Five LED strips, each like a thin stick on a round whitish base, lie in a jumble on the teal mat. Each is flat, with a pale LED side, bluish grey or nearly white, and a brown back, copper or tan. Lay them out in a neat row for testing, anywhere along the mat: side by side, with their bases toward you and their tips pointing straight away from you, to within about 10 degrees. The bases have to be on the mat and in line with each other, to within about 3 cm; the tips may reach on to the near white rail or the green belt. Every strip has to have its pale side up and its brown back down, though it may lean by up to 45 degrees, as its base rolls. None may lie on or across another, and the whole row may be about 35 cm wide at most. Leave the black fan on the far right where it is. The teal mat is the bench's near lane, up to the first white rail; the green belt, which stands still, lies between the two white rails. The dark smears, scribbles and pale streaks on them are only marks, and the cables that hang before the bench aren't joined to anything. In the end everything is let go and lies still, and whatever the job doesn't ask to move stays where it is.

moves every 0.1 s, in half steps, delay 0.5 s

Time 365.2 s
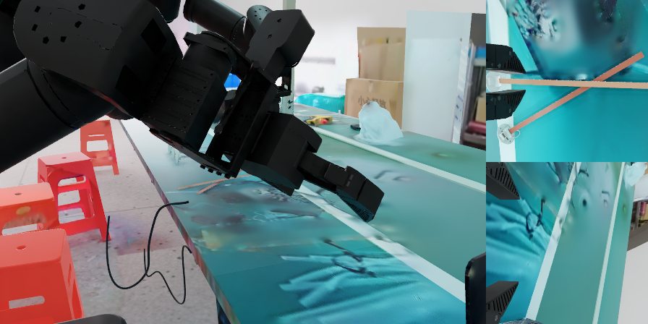C515 R528547379558560554568501426108e408526353 L509571523502596527459476588024e449470536

L496506503
L492512502
L488518501
L489518499
L489516499e494524511
L491514500e493526512
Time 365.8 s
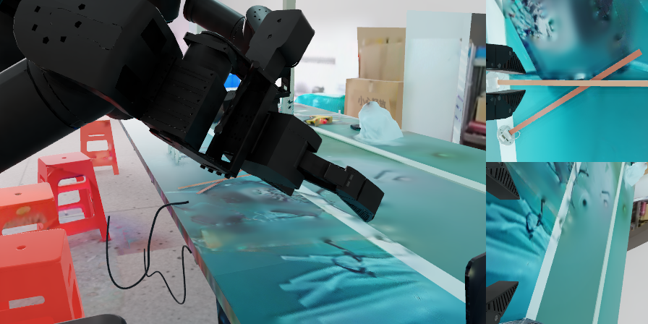C515 R528547379558560554568501426108e408526353 L508572523503596527460476589024e449470536

L492514494
L497510494
L500510500
L500510500
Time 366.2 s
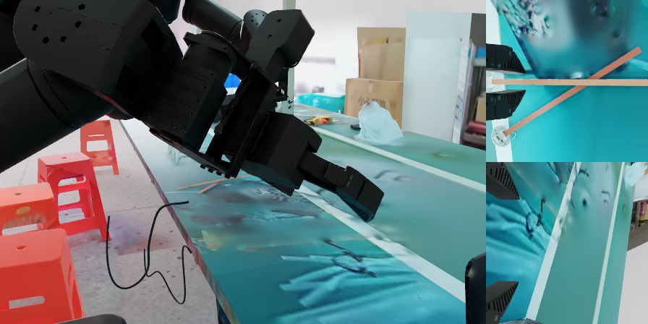C515 R528547379558560554568501426108e408526353 L507575524503596528461475588024e448471537

L500510500
L500510500e496522503
L499512502e496526503
L497512496
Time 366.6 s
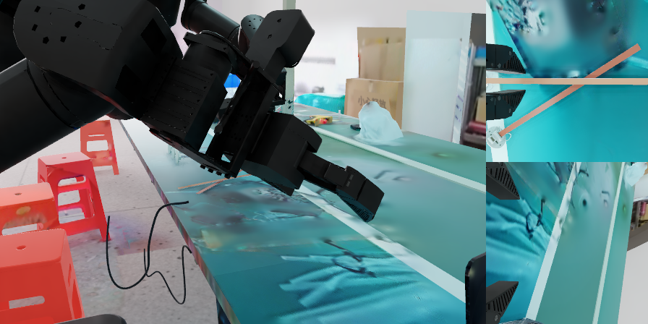C515 R528547379558560554568501426108e408526353 L506577523503596527460476589024e448474538

L499510497
L500508500
L500510500
L500510500
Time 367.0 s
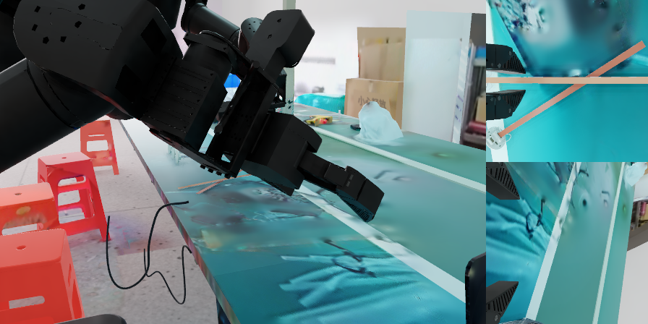C515 R528547379558560554568501426108e408526353 L506579524503596528460476588024e447476538

L500510500
L498508499e497520501
L498506499e496518503
L497504494
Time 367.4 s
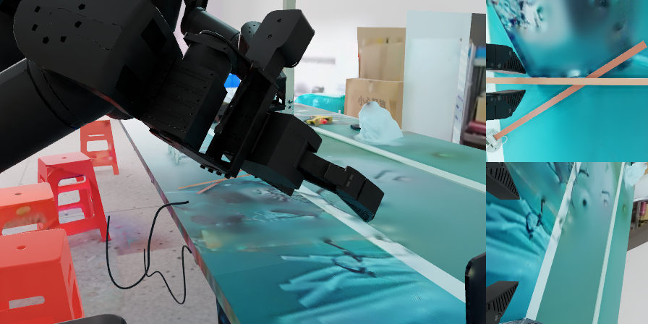C515 R528547379558560554568501426108e408526353 L506580524503596527460476588024e447478539

hold
hold
hold
hold
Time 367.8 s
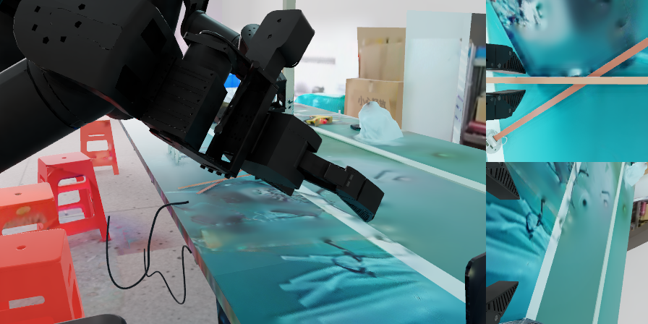C515 R528547379558560554568501426108e408526353 L506582525502596528460476588024e447480538

hold
L500500500500500500476
L500500500500500500476
L500500500500500500484
L500500500500500500492
L500500500500500500492
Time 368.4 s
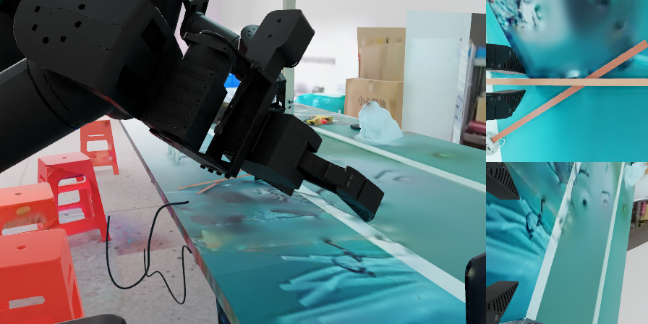C515 R528547379558560554568501426108e408526353 L506581524503596527460476589024e447480539

L500500500500500500492
L500482500
L500464500
L504424500
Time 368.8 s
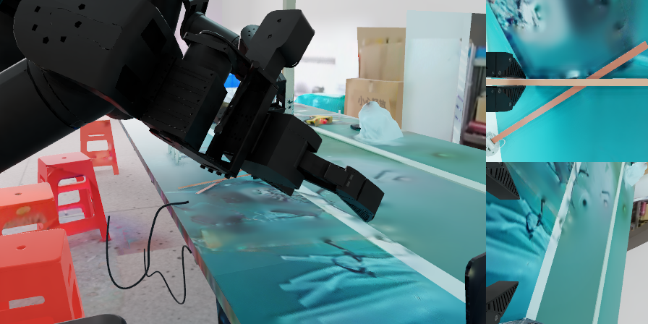C515 R528547379558560554568501426108e408526353 L506581524503596527460476589010e447480539

L505396498
L508380498
L506382497
L505428498
L504474500
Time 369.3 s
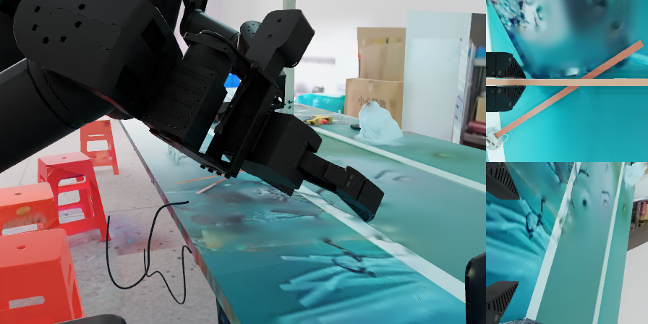C515 R528547379558560554568501426108e408526353 L505575525501596528460475588010e446476541

hold
hold
hold
hold
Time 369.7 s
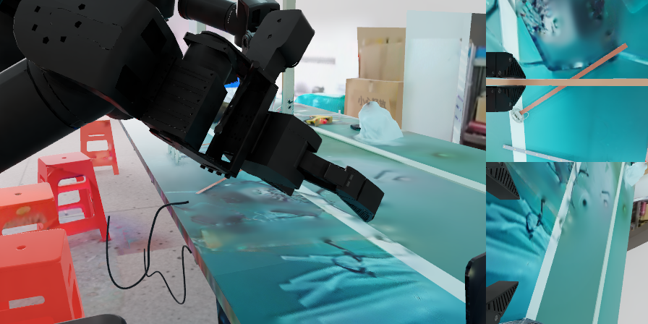C515 R528547379558560554568501426108e408526353 L506554524503596527460476588010e444468545

L499502497e501500498
L498504492495496502492e500498500
L497506485488492501492e499498502
L499506481484488500492e497496505
L498508474481482501492e497494505
L501510469478476499492e496492507
L504510468473472499492e493492510
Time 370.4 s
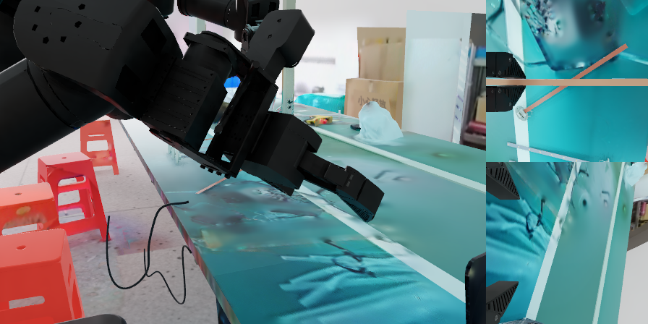C515 R528547379558560554568501426108e408526353 L505555523502597525460477589010e444466545

L506506467471468498492e492490511
L515504467470464497492e492490511
L524500472470458497492e491490513
L534498480471452496492e491490513
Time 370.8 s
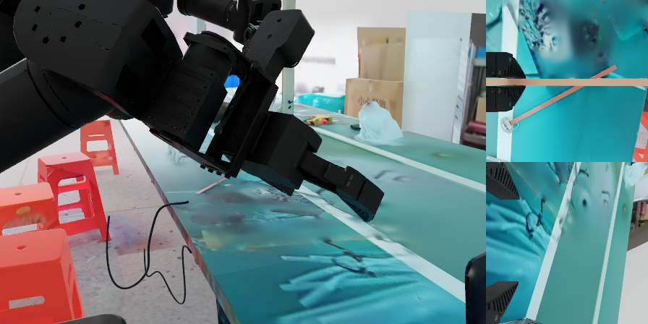C515 R528547379558560554568501426108e408526353 L505557517499599511449490585010e443466546

L545496492470448493492e487488516
L552494505470444493492e487486516
L559494525474440493492e487486516
L566494547478434490492e484486517
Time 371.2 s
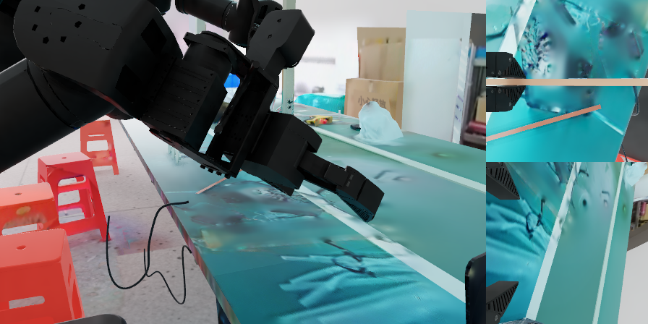C515 R528547379558560554568501426108e408526353 L507558509500600490431507572010e442464549

L568498568481430490492e483486518
L562502592486428492492e484486517
L554506615489426494492e484488517
L543510636492424494492e482486517
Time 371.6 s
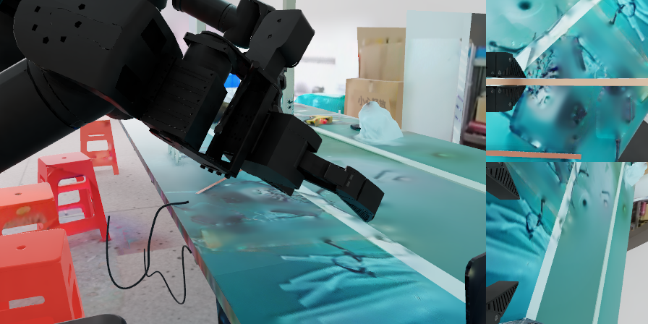C515 R528547379558560554568501426108e408526353 L518556507515594468408525531010e439462552

L523518655497424496492e482486517
L499524670502424501492e480486516
L476526676505424503492e480488516
L452528678509426505492e479486518
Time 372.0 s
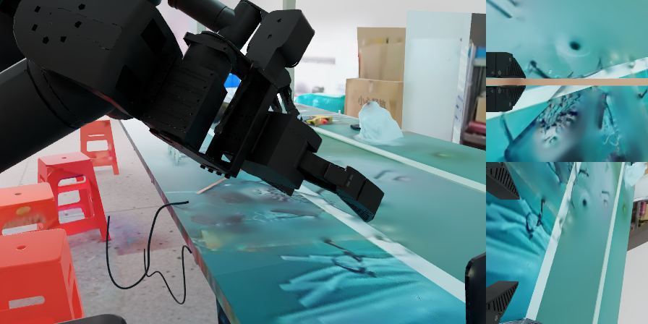C515 R528547379558560554568501426108e408526353 L532556524538587470408532477010e435459555

L428530672510428510492e478488515
L405530665511430513492e480488516
L387528651512434516492e478488515
L370526637513438518492e479488514
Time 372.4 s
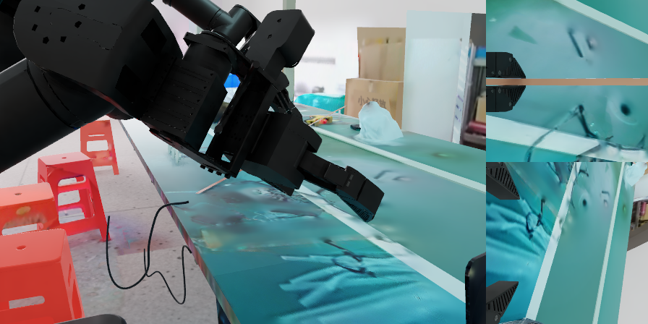C515 R528547379558560554568501426108e408526353 L534560557550587495435533431010e431456559

L361522616510442519492e479490514
L356516595509448521492e479490514
L355512576508452523492e483492511
L361508557507456524492e484494509
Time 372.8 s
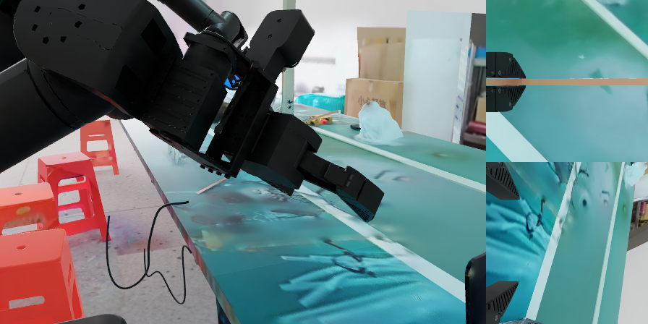C515 R528547379558560554568501426108e408526353 L516567590537589524474535410010e427454562

L368504543506460523492e484496509
L380500529504466522492e486494509
L394496520503472520492e487494507
L407494512502476517492e487494507
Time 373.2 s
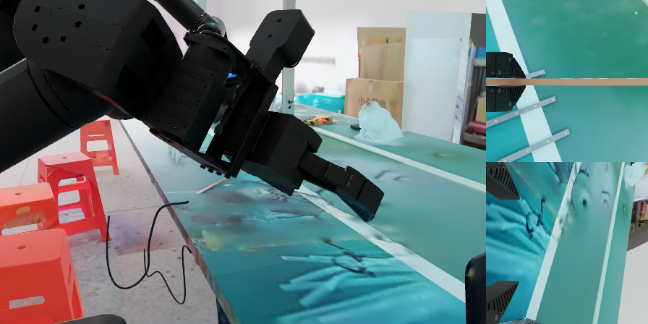C515 R528547379558560554568501426108e408526353 L487571609511591540505540408009e423452565

L422494506501480514492e488494505
L440496502501484512492e491496504
L459496501500488509492e494498503
L477496501500494504492e496498503
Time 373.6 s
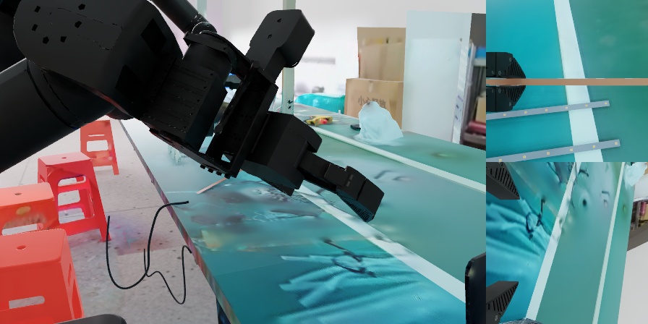C515 R528547379558560554568501426108e408526353 L462572615486589542521545413009e420451566

L492496502e497498501
hold
hold
hold
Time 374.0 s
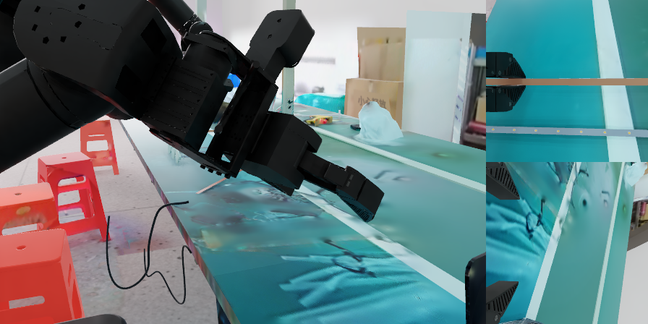C515 R528547379558560554568501426108e408526353 L449571616473588540527547416009e419451567

hold
L500508500
L500516500
L498522499
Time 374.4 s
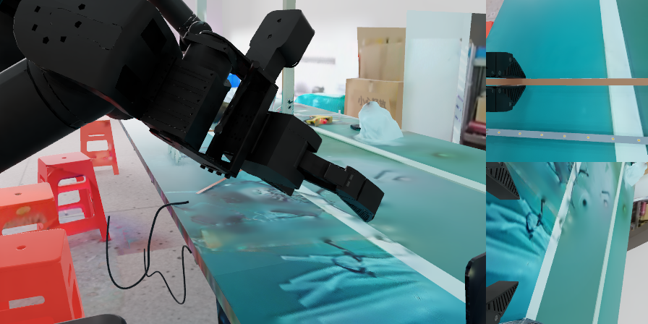C515 R528547379558560554568501426108e408526353 L448571616472587540527547416009e418451568

L501520498
L503516499
L503514499
L503512499
L503512499
L503512499
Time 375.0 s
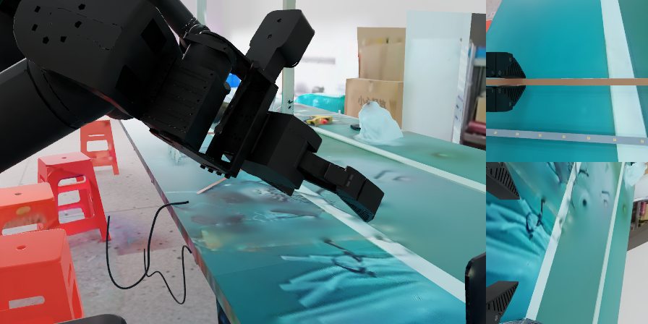C515 R528547379558560554568501426108e408526353 L447574616472587540527547416009e419452568

L505510498
L504510497
L504508500
L503510499
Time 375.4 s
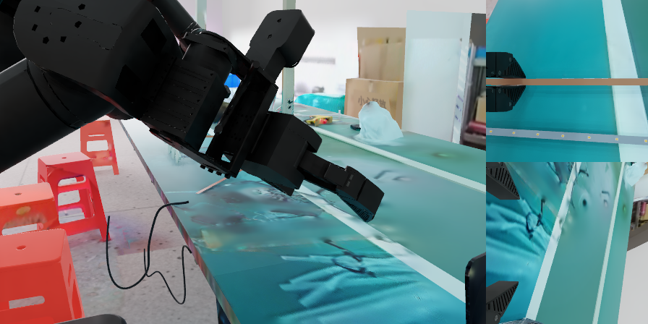C515 R528547379558560554568501426108e408526353 L447576616472587540528547416009e420454568

L503510499
L503510499
L503508499
L504508500
